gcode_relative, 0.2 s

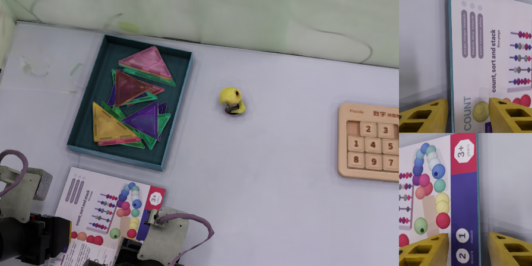R 153 95 19, 53 22 -82, -11 -94 -32, 33. L 172 243 23, 38 -37 -85, -11 -93 35, 35. Camera 56 -2 817, 35 4 -94, 11 -99 0

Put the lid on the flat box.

T1 G91 G1 X0.3 Y1.0 Z0.1 A0.0 B0.0 C0.0 S33.9
T2 G91 G1 X-0.3 Y-1.1 Z-0.1 A0.0 B-0.1 C-0.1 S34.0
